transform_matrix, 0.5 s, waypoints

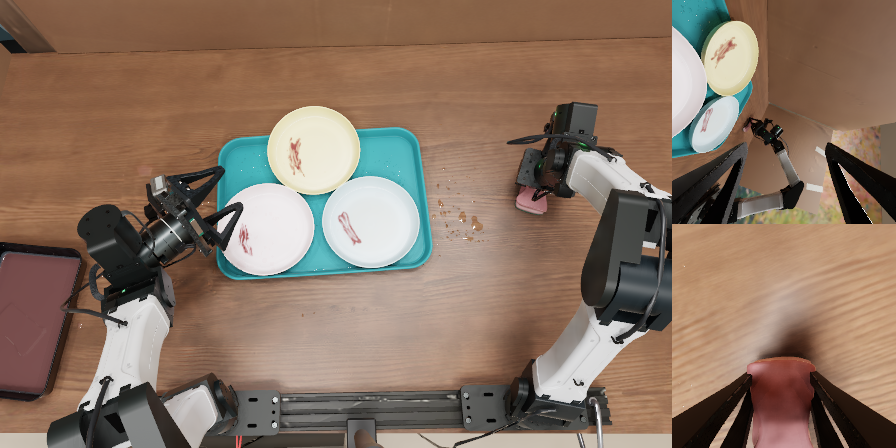R 422 -344 19, 34 -12 -93, -33 -95 0, 48. L 323 213 211, 69 -71 -13, 33 15 93, 80. Camera 24 35 898, 33 2 -94, -2 -100 -2
right matrix: 0.881 -0.327 0.342 0.422 -0.304 -0.945 -0.120 -0.344 0.363 0.002 -0.932 0.019; gripper: 0.048
left matrix: 0.645 0.329 0.690 0.323 0.685 0.151 -0.713 0.213 -0.339 0.932 -0.128 0.211; gripper: 0.080

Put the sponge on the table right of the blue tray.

right matrix: 0.881 -0.332 0.338 0.422 -0.309 -0.943 -0.121 -0.345 0.359 0.002 -0.933 0.020; gripper: 0.080
left matrix: 0.646 0.331 0.688 0.323 0.681 0.157 -0.715 0.212 -0.345 0.930 -0.124 0.211
